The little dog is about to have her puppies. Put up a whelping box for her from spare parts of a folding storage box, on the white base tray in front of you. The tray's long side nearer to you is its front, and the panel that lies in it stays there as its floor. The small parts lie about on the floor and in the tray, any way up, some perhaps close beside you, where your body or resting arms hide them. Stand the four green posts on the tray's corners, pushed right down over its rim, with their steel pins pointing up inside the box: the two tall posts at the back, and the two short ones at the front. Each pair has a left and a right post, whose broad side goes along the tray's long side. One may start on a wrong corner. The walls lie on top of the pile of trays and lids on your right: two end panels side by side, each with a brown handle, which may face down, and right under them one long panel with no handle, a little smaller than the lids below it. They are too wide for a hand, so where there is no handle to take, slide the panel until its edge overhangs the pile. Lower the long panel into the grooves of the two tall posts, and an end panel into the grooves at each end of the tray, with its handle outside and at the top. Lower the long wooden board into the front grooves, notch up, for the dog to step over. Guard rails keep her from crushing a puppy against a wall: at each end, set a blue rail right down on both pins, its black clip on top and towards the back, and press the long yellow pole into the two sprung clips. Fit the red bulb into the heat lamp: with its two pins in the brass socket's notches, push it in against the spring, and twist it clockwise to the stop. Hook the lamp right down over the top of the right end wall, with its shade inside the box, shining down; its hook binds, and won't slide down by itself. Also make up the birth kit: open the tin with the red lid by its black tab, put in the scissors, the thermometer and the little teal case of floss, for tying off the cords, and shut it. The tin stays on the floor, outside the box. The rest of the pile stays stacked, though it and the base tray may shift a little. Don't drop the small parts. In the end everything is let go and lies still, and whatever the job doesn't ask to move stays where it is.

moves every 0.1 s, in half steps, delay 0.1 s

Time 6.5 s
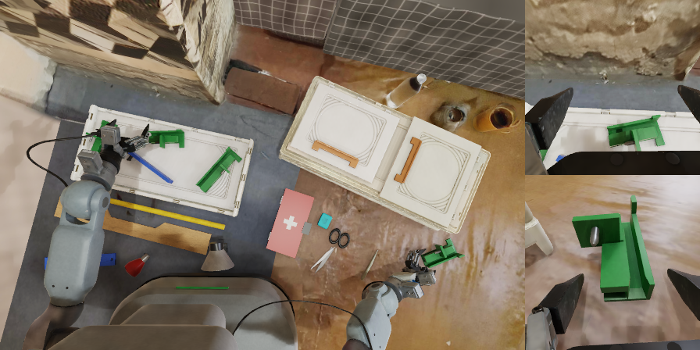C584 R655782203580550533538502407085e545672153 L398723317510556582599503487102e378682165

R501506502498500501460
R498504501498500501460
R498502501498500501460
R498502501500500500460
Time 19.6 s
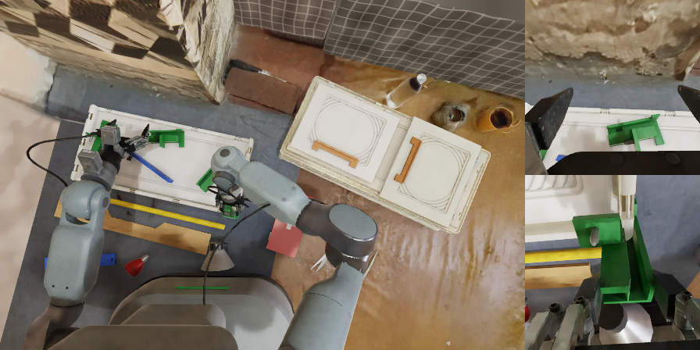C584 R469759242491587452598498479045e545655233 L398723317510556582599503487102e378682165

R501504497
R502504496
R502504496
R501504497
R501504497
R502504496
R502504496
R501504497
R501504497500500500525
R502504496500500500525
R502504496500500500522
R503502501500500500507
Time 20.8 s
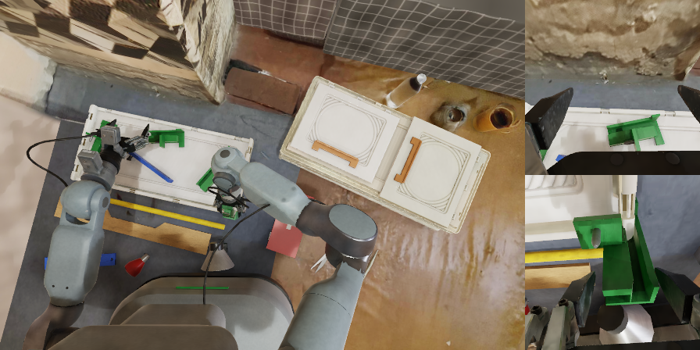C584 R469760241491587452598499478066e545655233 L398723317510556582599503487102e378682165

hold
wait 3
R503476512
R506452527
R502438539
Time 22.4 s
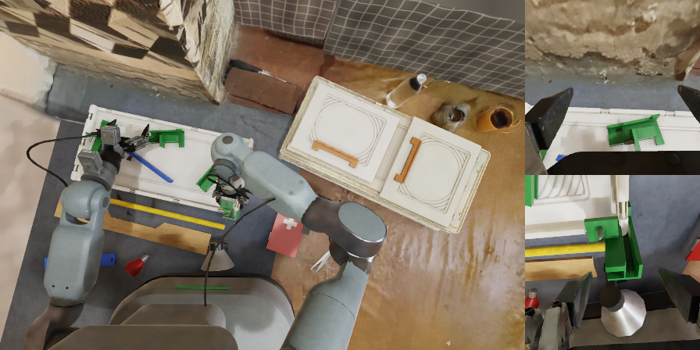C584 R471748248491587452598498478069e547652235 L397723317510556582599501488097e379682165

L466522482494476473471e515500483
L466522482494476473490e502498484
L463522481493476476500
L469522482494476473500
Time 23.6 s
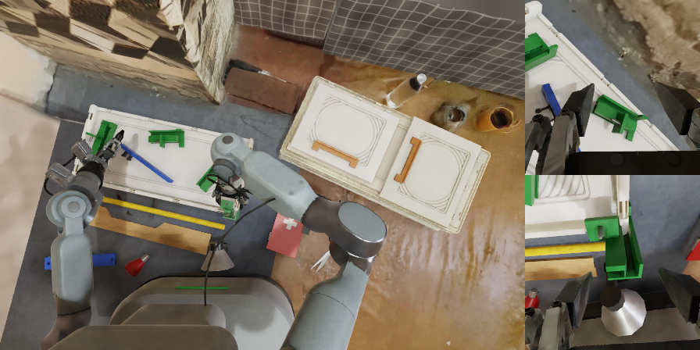C584 R471748248491587452598499478069e547653234 L380735307505563577575447539063e389683159

L469522482493476471500e501500497
L466520485494476473500e486498497
L463522481492476477500
L469526480492476474500
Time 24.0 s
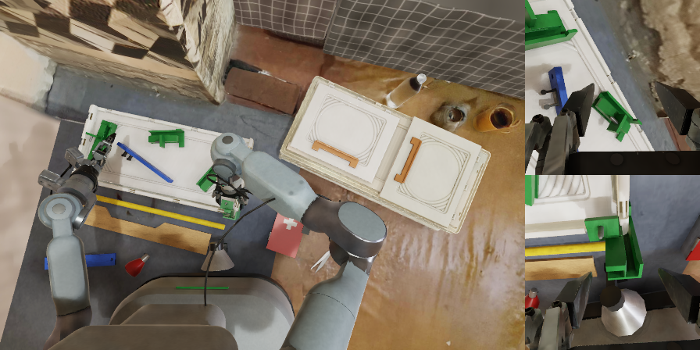C584 R471748248491587452598499478069e547653235 L374739304505566575554435553063e391683159

L470520484494476473500e490498499
L464520483494476473500e473496496
L465524480492478474500
L468526481491476472500
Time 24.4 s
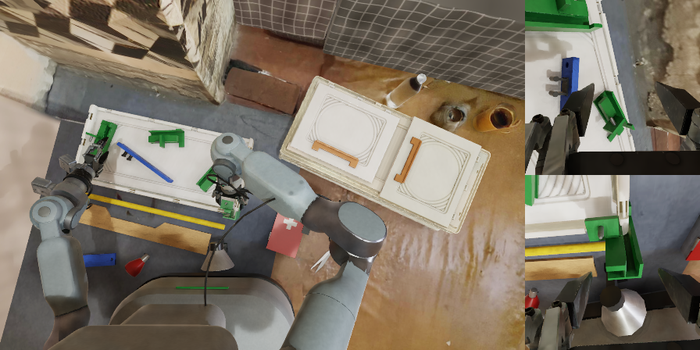C584 R471748248491587452598499478069e547653235 L368742300506568573530429564063e391684159

L467520483494476473500e484498501
L468518485494476473500e467494493
L466526477491476475500
L471524481492476474500
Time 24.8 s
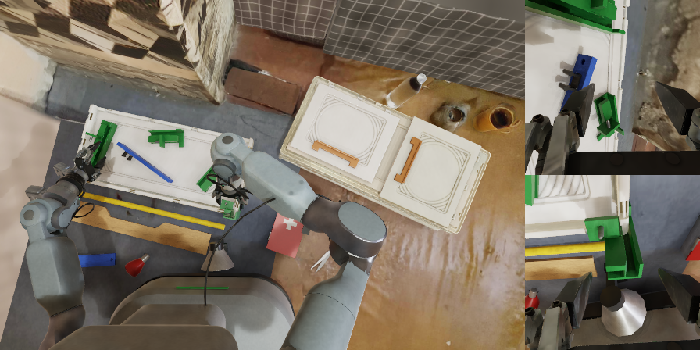C584 R471748248491587452598499478069e547653235 L362746297507570571503429570063e388683160

L467522483494476473500e476496499
L466520485494476473500e459492493
L466526477491478475500
L471526478492476474500
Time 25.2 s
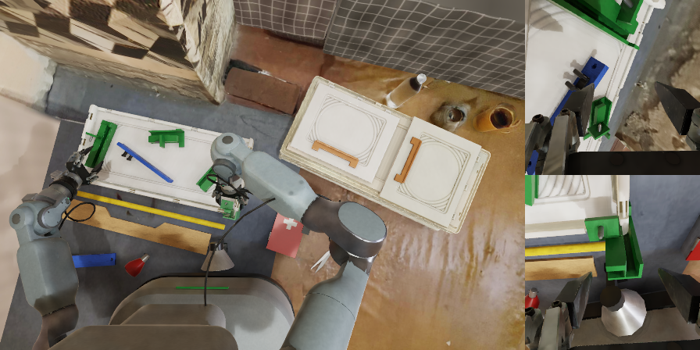C584 R471748248491587452598499478069e547653235 L356750294510572569477434572063e385683160

L467522483494474473500e481496501
L469522482493476471500e470494498
L466526477492478474500
L469524480492476474500
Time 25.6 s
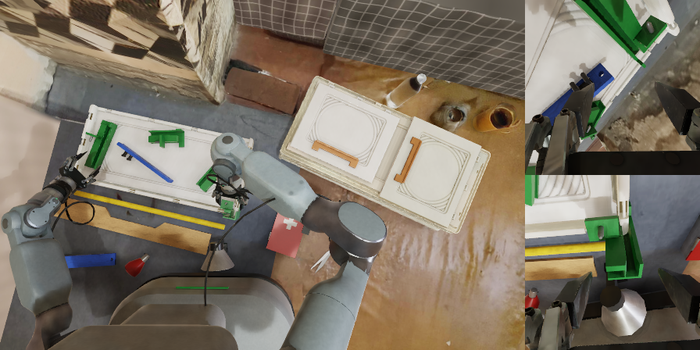C584 R471748248491587452598499478069e547653235 L350754290513573567452445568063e382682161

L469522482494476473500
L468520485494476473500e477496506
L466524482493474471500e472494504
L467524479491478472500
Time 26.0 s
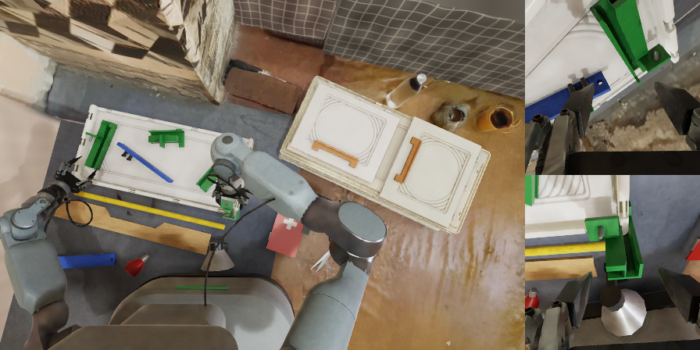C584 R471748248491587452598499478069e547653235 L344757288516573567430460560063e381683164

L471526478491476472500
L466520485494476473500
L471520486495478474500
L473518485494480480500
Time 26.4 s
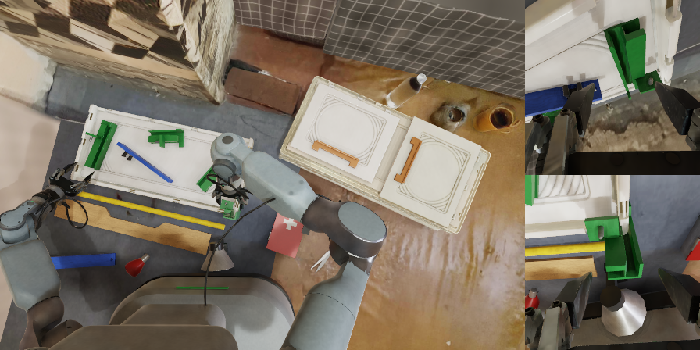C584 R471748248491587452598499478069e547653235 L338762284520572566415479549063e379683167

L481514489496484483500
L487506494498492489500e510504522
L489506495497494492500e513506523
L490504499499490491500
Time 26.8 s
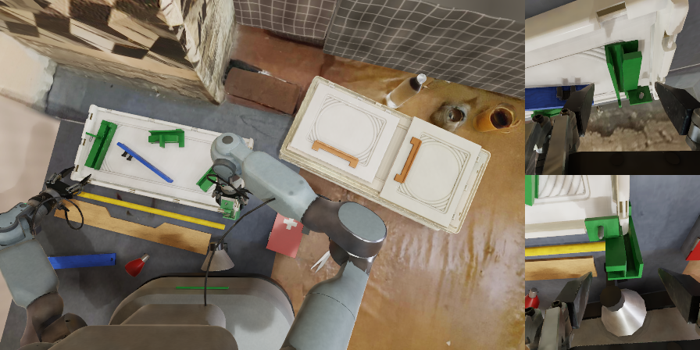C584 R471748248491587452598499478069e547653235 L335764282521572566410489541063e379683170

L488508493498490489500
L490508492498490487500
L488508493497490488500
L491506497498494494500e509504521
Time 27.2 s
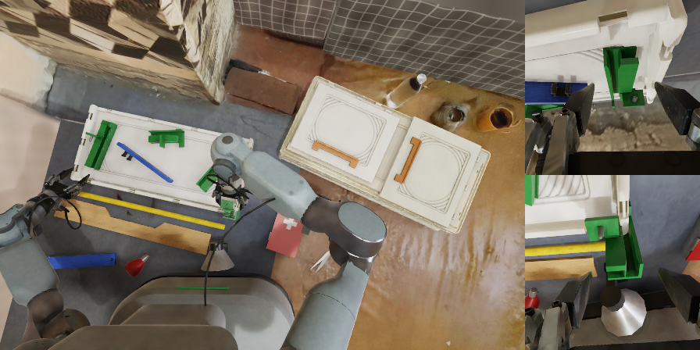C584 R471748248491587452598499478069e547653235 L333765281522572566406497535063e380683173

L496502501e512504518
hold
hold
hold
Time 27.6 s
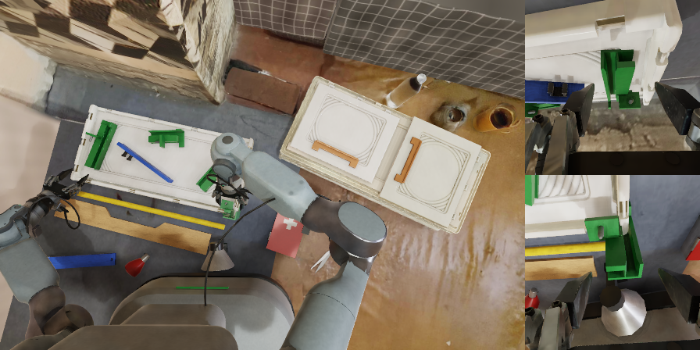C584 R471748248491587452598499478069e547653235 L332766280522571566406498533063e381684176

hold
L509522518
L518540534501500497500
L521536532
L514530524
L510526522
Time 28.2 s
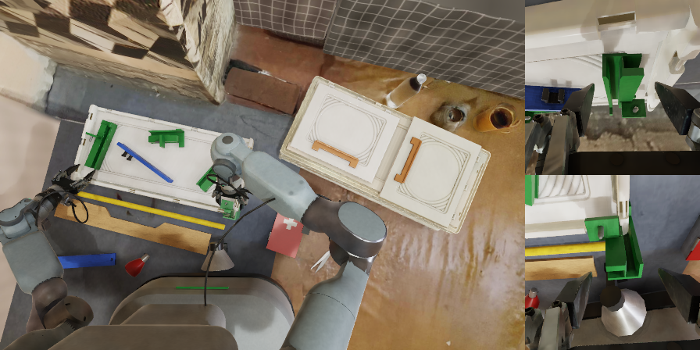C584 R471748248491587452598499478069e547653235 L335772286523571567406499533063e380684181

L509524521
L506520516499500498500
L503512508
L503508508
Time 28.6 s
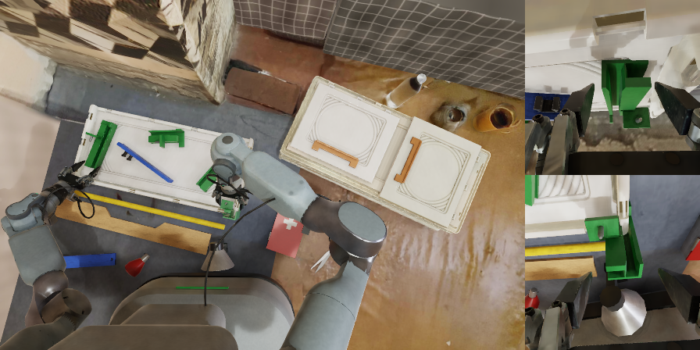C584 R471748248491587452598499478069e547653235 L336776290524571567406500533063e379683185

L501510509
L502510511
L504510509
L504510509
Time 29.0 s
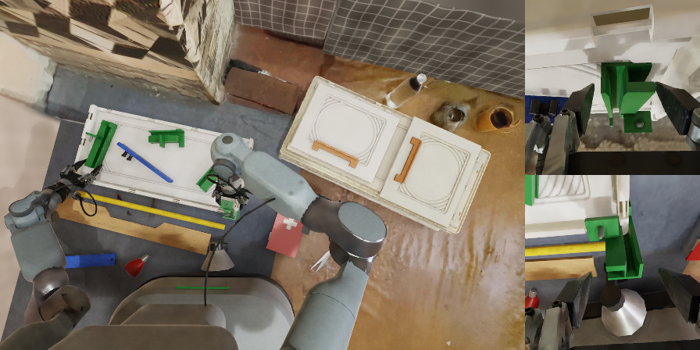C584 R471748248491587452598499478069e547653235 L337778291524571567406500533063e378683187

L501508509
L498504504500500500460
L497502499500500500460
L497500499498500501460
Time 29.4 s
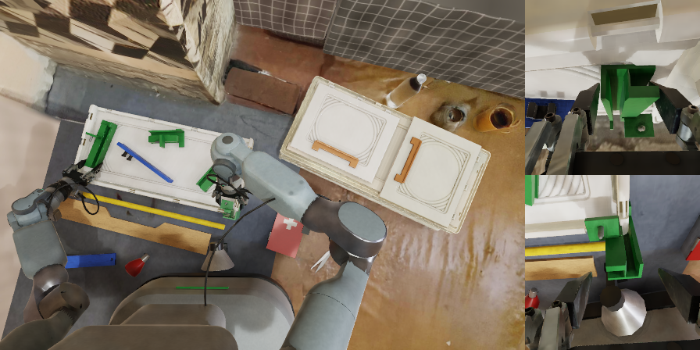C584 R471748248491587452598499478069e547653235 L338779293524571567406500533048e378682189

L500500500498498501460
L499500498500500500460
L499500498500500500460
hold
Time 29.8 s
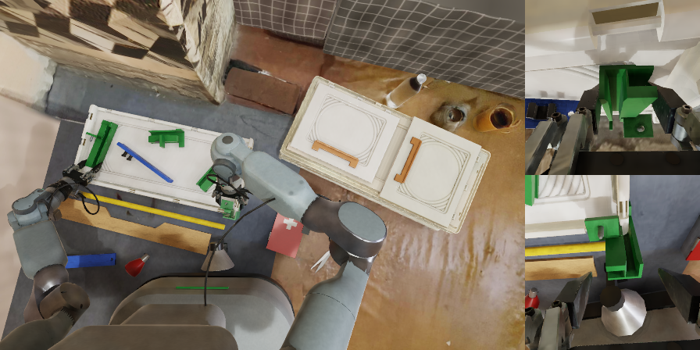C584 R471748248491587452598499478069e547653235 L338779293524571566406500533045e378682189

hold
hold
hold
L500462500
L500422500
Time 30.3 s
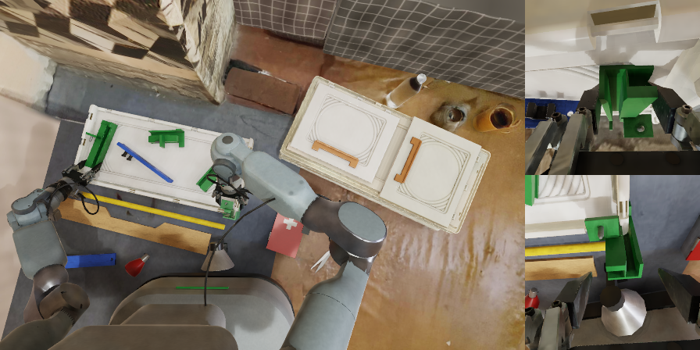C584 R471748248491587452598499478069e547653234 L338778292524572566406501533045e379683188

L493402512505504504490
L489404517507506510490
L493424519507512514490
L500440522507518517490
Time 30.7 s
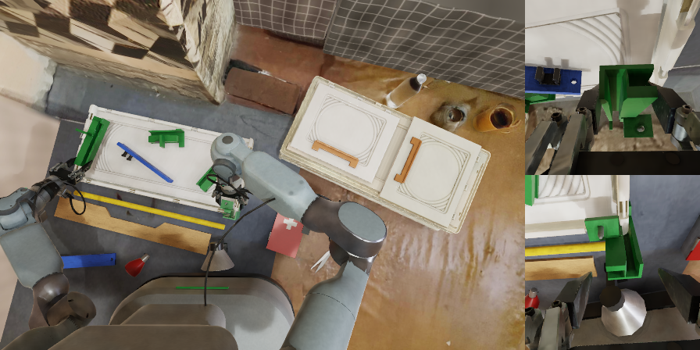C584 R471748248491587452598499478069e547653234 L337763293523572566407498536045e381684182

L499452524507522522490
L497458528509526525490
L499466527509528525490
L497468528508528526490
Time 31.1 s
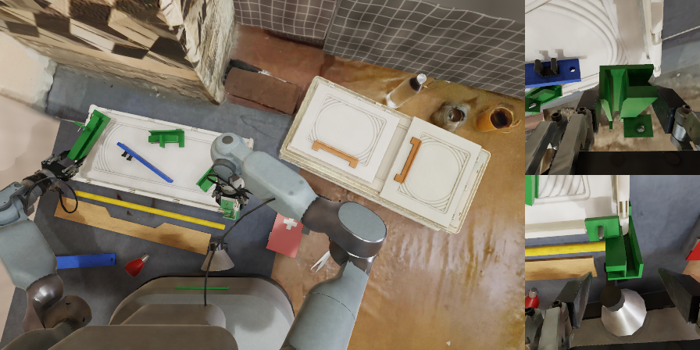C584 R471748248491587452598499478069e547653234 L337754297523572565415481550045e379683181

L499468527508528526490e464490493
L501466531509526525490e465488495
L501472526508526526490
L503474527508528526490
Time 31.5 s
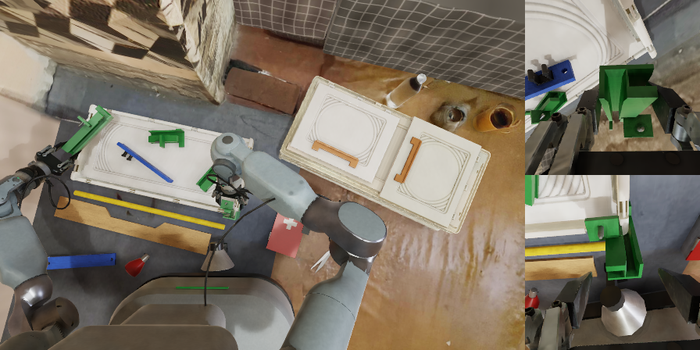C584 R471748248491587452598499478069e547653234 L337749302522573565432464563045e372681180

L500472529508528526490
L498470530509528525490
L499470532509528525490
L500474529508526526490
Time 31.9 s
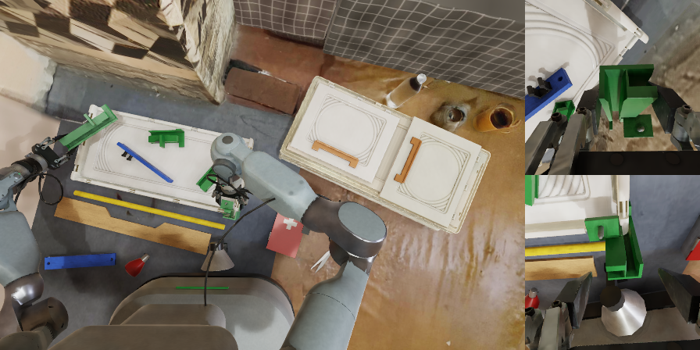C584 R471748248491587452598499478069e547653234 L336745306521574564454449573045e367679181

L501474531509526525490
L501474531509528525490
L500476529508528526490
L499478527507526524490
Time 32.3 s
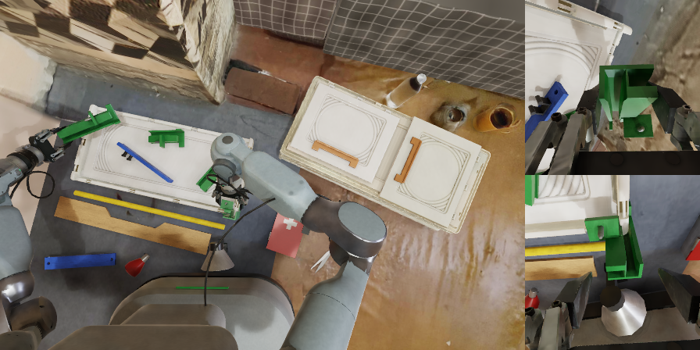C584 R471748248491587452598499478069e547653234 L336740311519574565480438576045e361676182

L501480526508526523490
L499480527509528525490e446468502
L501484526508528526490e439462502
L500488522505528526490
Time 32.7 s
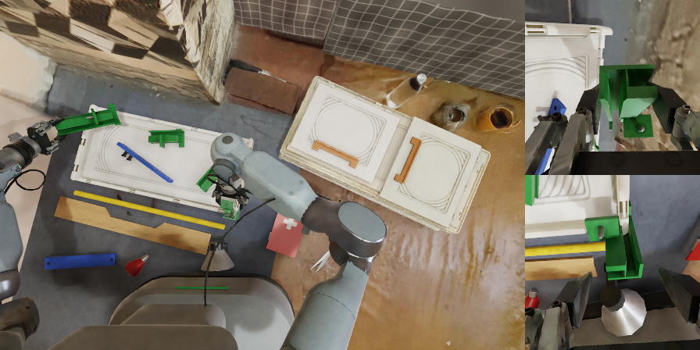C584 R471748248491587452598499478069e547653234 L336736317518573566507432573045e354672184

L504490524507526524490
L500484529507526524490
L501484526507526524490e444452513
L499484527508526526490e438444512
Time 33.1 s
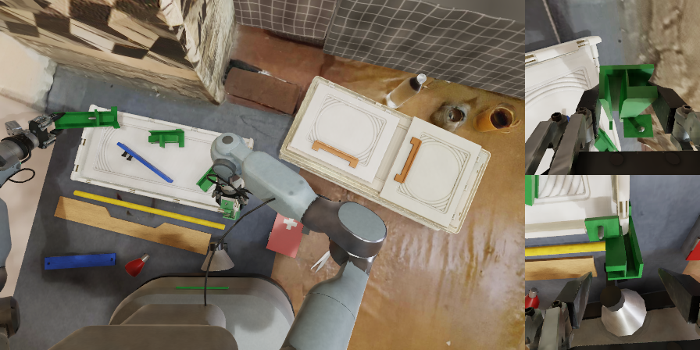C584 R471748248491587452598499478069e547653234 L336734322518573566533433566045e347667186

L497492521506528527490
L504494524507528524490
L498490526507526524490
L496490527507526524490e462452526
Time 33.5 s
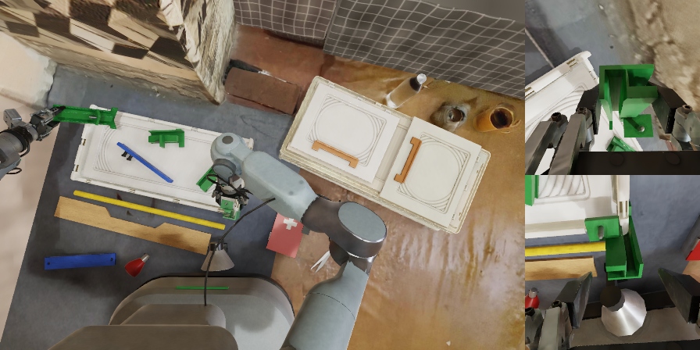C584 R471748248491587452598499478069e547653234 L336732326516573566558439554045e339658189

L498490526507526524490e460446527
L493494522506526527490
L499496524507526524490
L498494526507526524490
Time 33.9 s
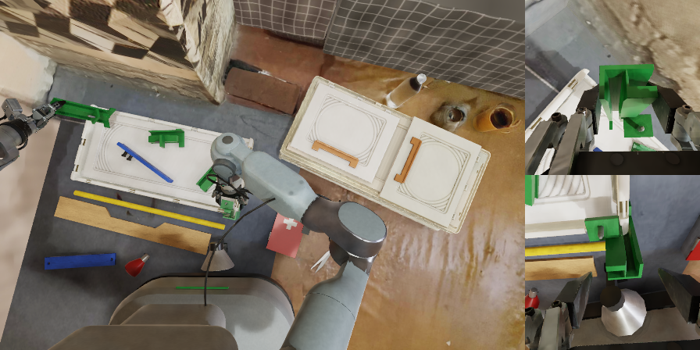C584 R471748248491587452598499478069e547653234 L335731331516573567578449537045e333651195

L493492526508526526490e481464529
L493492526508524526490e482462531
L492496524506526527490
L496496527507526524490
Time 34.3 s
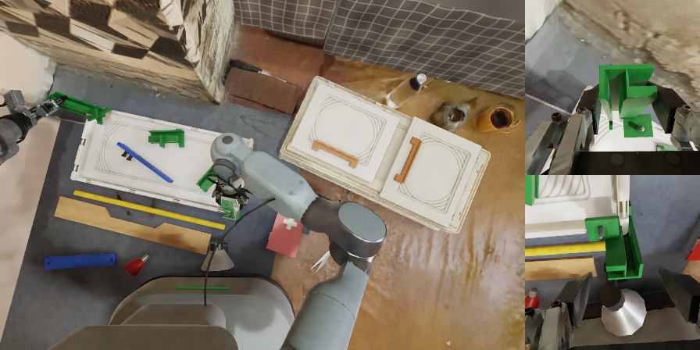C584 R471748248491587452598499478069e547653234 L335730336515572568592464518045e331645200

L493496526507524524490
L496498527507524524490
L498498526507524522490
L496498522508520519490
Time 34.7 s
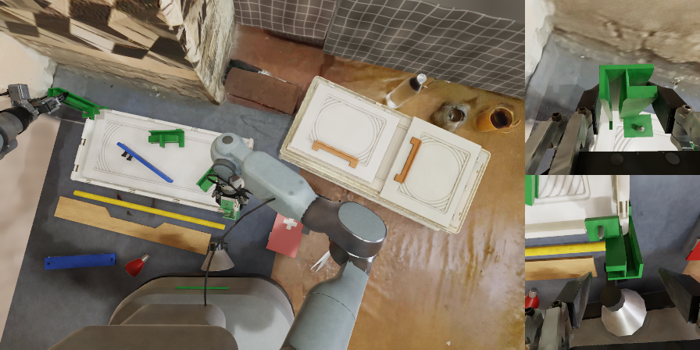C584 R471748248491587452598499478069e547653234 L335730341516572568598481498045e331643205

L491498518506514516490
L494498516504514514490e499486520
L498496518504514514490e500486522
L494498516504514517490
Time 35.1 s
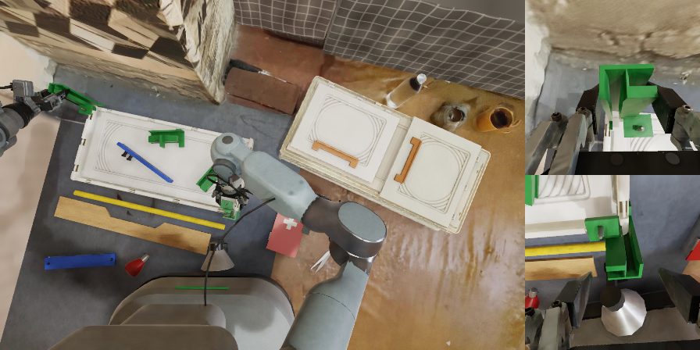C584 R471748248491587452598499478069e547653234 L335730345516571569599493485045e332641209

L493498514503510512490
L498496508502504503490
L496496505
L495496503
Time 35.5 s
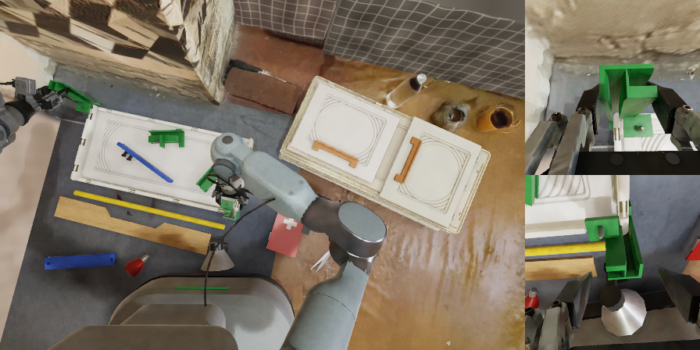C584 R471748248491587452598499478069e547653234 L334730346516571569598499478045e332640211

L495496503
L497496502
L497496502
L498496501
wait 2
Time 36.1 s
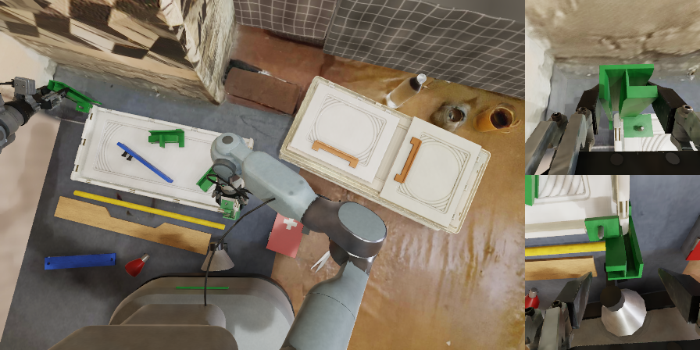C584 R471748248491587452598499478069e547653234 L334730346516570569598499479045e332640212

hold
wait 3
L500508507
L499514513
L498528508
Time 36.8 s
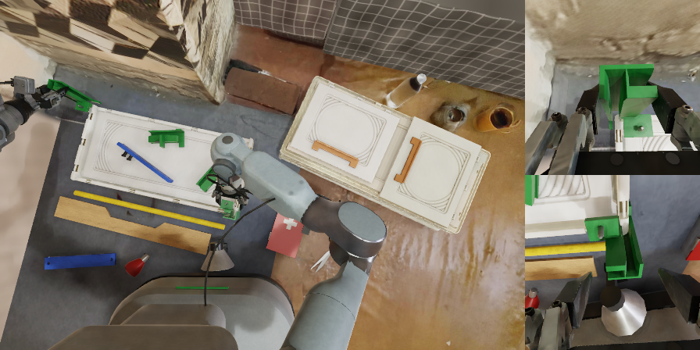C584 R471748248491587452598499478069e547653234 L334731348516570570598499479045e333641212

L496536501
L502528489
L511516483
L513512487
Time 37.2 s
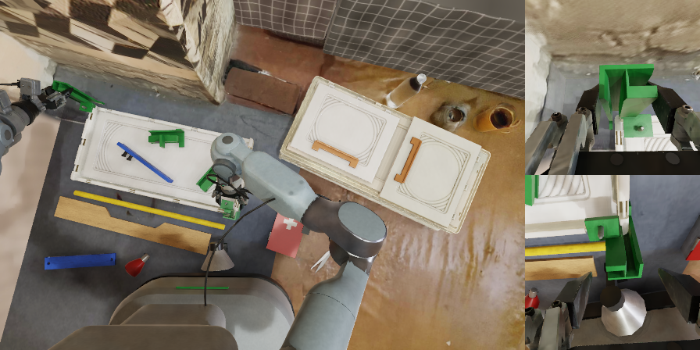C584 R471748248491587452598499478069e547653234 L334735348515570570598499479045e335643214

L510514493
L507514496
L508518497
L507522496
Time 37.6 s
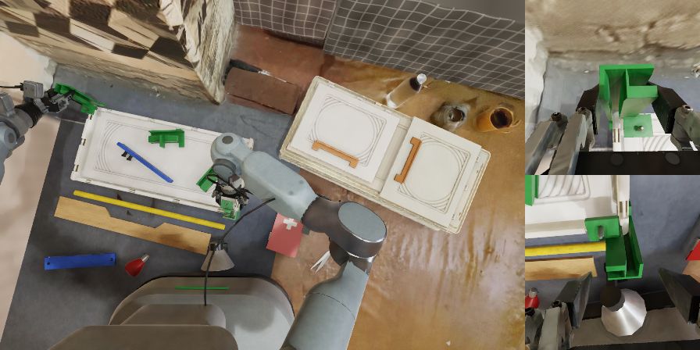C584 R471748248491587452598499478069e547653234 L335737347515570570598500479045e335643213

L506524494
L504526492
L503526493
L503524493
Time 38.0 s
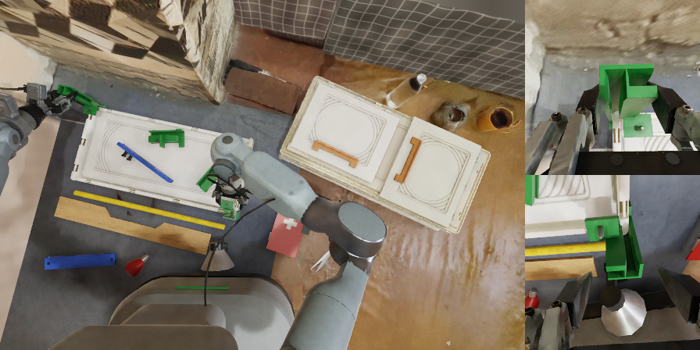C584 R471748248491587452598499478069e547653234 L335740346515570570598500479045e336645214

L502520492
L502518492
L502518492
L501520494
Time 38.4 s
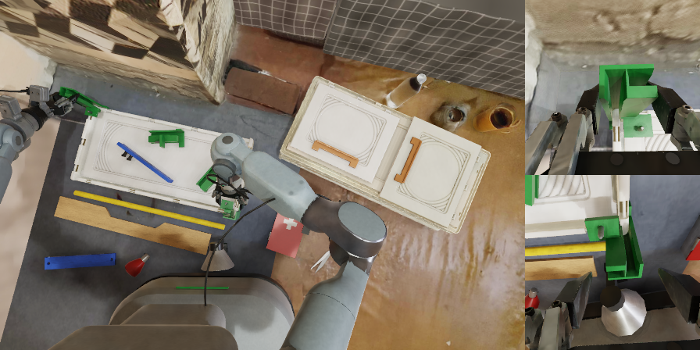C584 R471748248491587452598499478069e547653234 L335742346515570570598499479045e337646214

L499522496
L499520496
L501512497
L500508500
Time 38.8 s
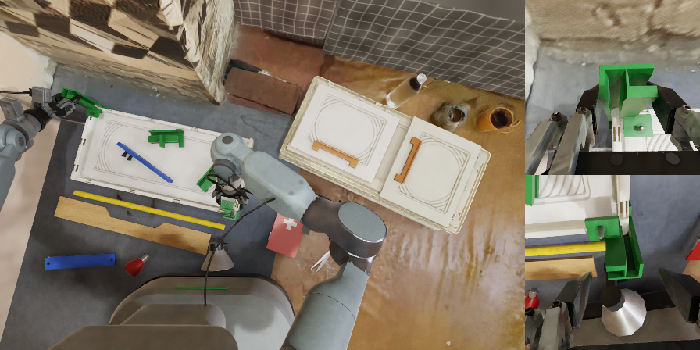C584 R471748248491587452598499478069e547653234 L335745346516570570598499479045e339647216

L500506500
L500504500
hold
L501504497
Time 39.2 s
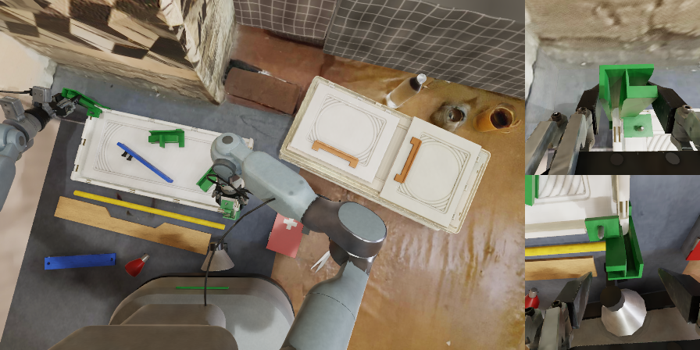C584 R471748248491587452598499478069e547653234 L335745346516570570598499479045e339647216

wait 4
L499502498498500501525
L499502498498500501525
L500502500500500500522
L501500502501500502507
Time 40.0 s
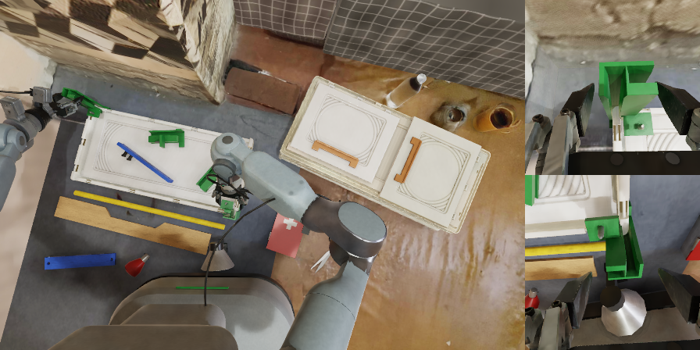C584 R471748248491587452598499478069e547653234 L335746346515571569598499479065e339647216

hold
hold
hold
hold
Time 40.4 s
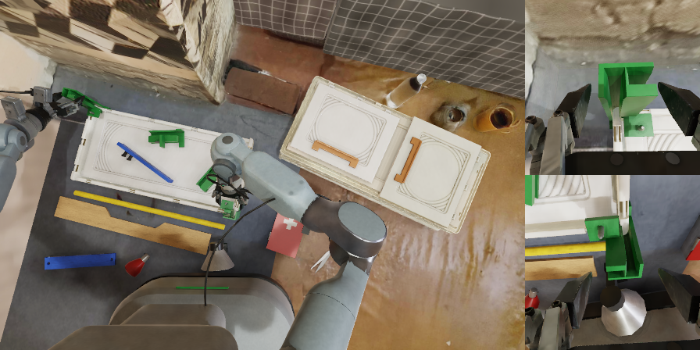C584 R471748248491587452598499478069e547653234 L335746346515570569598500479069e338646215

L497480481
L492460462
L490450456
L502450456
L509470474
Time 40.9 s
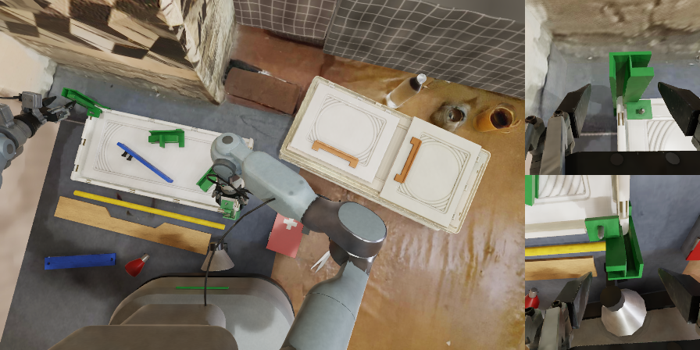C584 R471748248491587452598499478069e547653234 L332739338514571569598501480069e331642207

L508490494
L508498502
hold
hold
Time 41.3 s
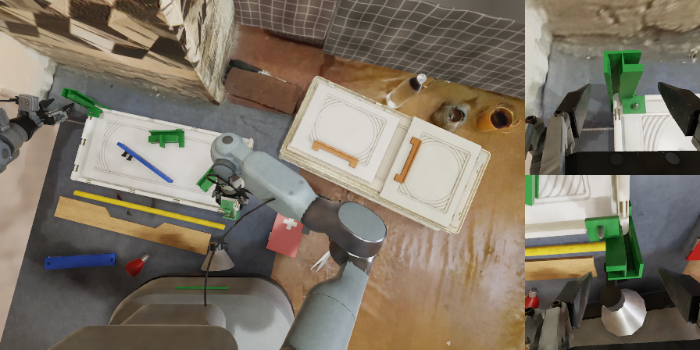C584 R471748248491587452598499478069e548652234 L333736336515571569598500479069e329640204

hold
hold
R516496499509498499500 L525506488497502499517
R532494498518496498500 L552512473496506501517
R540490495521496498500 L570516465497510502511
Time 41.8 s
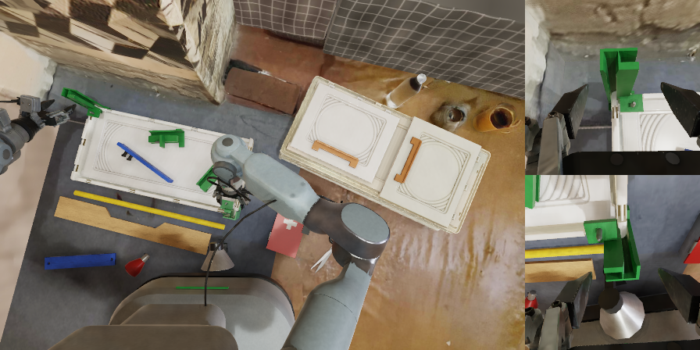C584 R473747249492589456598499479069e550651234 L335737335515571568598500478078e328640203

R522492493514498500500e539470493 L550512474498506501500
R522492493514498500500e538466496 L550512474497506499500
R534492497519496497500 L555512471497508502500
R542490494521496498500 L568516464497510502500
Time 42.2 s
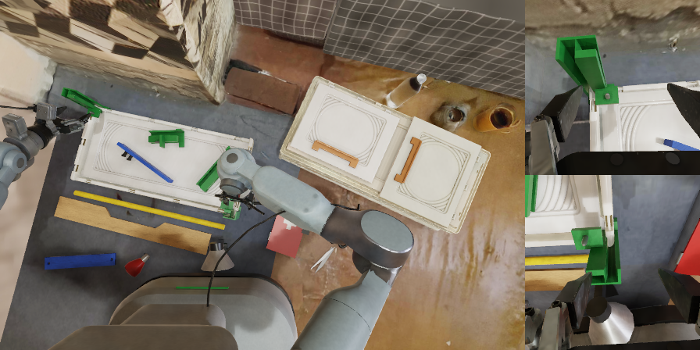C584 R479746249493595468598500481069e559646230 L346739329517573566597501474085e327640200

R522492490513496501500 L550512474497506499500
R525494491513496498500 L547512473497506499500
R530492494519496499500e537470480 L555514471497508502500
R538490492521496498500e544464476 L569518463497510502500
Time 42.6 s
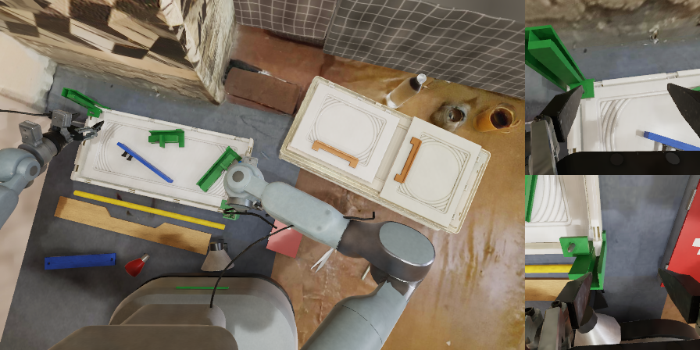C584 R485745249495598480599502483069e566643226 L356742324520574564595501469085e327640198

R524492493513496498500 L551512476497506499500
R506496491 L550512474497506499500
L555512471497508502500
L570518461495510503500e507518488
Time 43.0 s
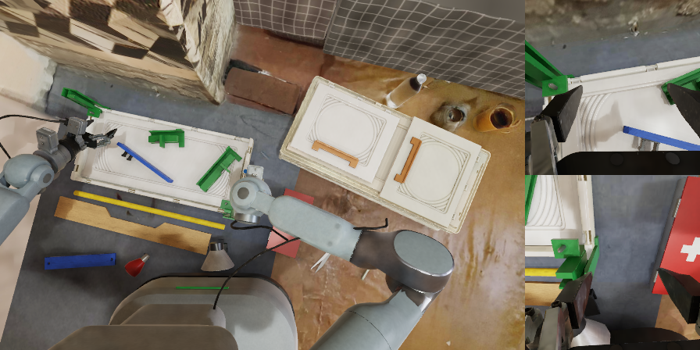C584 R489743248496599488599502486069e571638223 L366744318522576562594502465085e327641196

L551510476498506501500e508516490
Re502486511 L552510477499506498500
Re501484512 L553512472498506501500
R502498503 L569516463496510501500
